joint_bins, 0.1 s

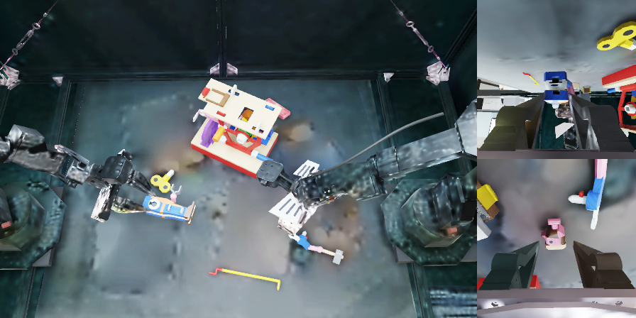R joints -1 0 44 -13 34 43, 24 -151 38, 13 23 -96, -85 53 1, 45. L joints 26 -12 69 66 -37 -37, 26 163 93, -22 -81 -54, 97 -25 -1, 30. Camera -313 -21 961, 45 -1 -89, -1 -100 1

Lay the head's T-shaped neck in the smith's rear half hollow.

128 130 128 127 126 129 210 128 128 128 128 128 128 0
